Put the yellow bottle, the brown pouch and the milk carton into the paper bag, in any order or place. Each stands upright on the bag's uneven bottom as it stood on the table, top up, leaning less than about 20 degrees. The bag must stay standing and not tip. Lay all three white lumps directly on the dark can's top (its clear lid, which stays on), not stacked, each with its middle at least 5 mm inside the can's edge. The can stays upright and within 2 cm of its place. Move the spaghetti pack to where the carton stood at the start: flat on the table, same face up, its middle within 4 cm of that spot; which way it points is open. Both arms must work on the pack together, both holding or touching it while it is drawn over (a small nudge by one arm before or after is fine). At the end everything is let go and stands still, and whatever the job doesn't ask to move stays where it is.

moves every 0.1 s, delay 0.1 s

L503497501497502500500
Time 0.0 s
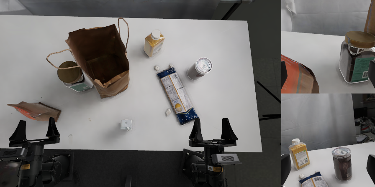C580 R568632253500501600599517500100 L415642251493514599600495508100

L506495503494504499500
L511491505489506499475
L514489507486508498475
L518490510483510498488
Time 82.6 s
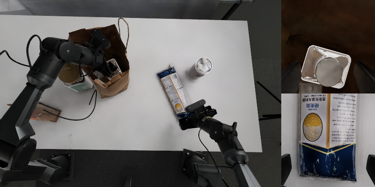C580 R564678258487596527591501540099 L478646307542589518566484427064

L504516498498502501500
L505516498498503502500
L505514498498502501500
L505510498
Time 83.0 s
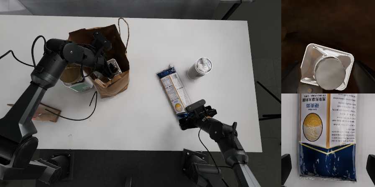C580 R564678258487596527591501540099 L478650306541590516565483426064

L505509498
L505509498499502501494
L505510498499502501494
L505510498498501501488
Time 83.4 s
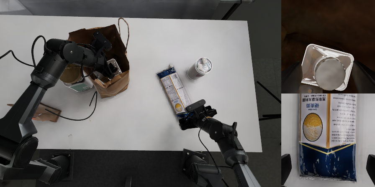C580 R564678258487596527591501540099 L478650306541590516565483426059

L504510497498501501488
L504510497498501501488
L504509497498501501488
L504510497498501501488
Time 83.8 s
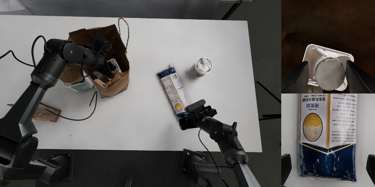C580 R564678258487596527591501540099 L478650306541590516565483426040

L504510497498501501488
L504510497498501501488
L504510497498501501494
L504509497498501501494
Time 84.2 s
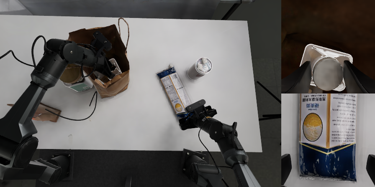C580 R564678258487596527591501540099 L478650306541590516565483426038

L505501499500500500494
L506492501501499498504
L505485502502497498500
L505478502502495498500
L503479503501493498500
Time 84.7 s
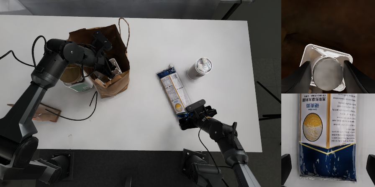C580 R564678258487596527591501540099 L478650306541590516566483427038

L501480503500492498500
L500481503502494498500
L500481503503496498500
L500486503503498499500
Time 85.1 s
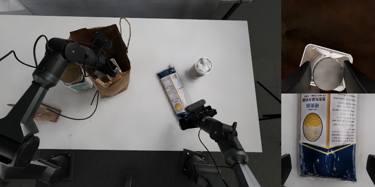C580 R564678258487596527591501540099 L478650306540590516570481431038

L500492502502498499500
L499496501501499500500
L498500500500499501500
L498500500
L498499500
L498499500500499501526
L498499500500499501526
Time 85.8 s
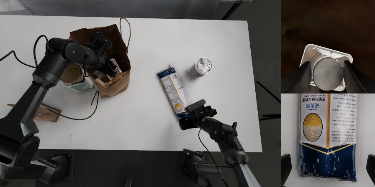C580 R564678258487596527591501540099 L478650306540590516570481432048

L498499500500499501515
L498499500
L498499500
L498499500
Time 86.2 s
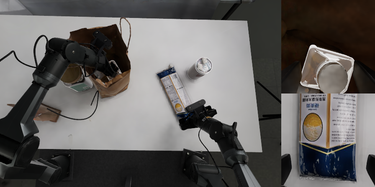C580 R564678258487596527591501540099 L478650306539591516571481432063

hold
L499493501502499500500
L499486500504498500500
L499481500505498500500
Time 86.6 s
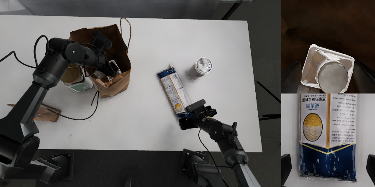C580 R564678258487596527591501540099 L478650306538591516572482433063

L500477500505497499500
L502480501504498498500
L502484501504499498500
L501486502503499498500
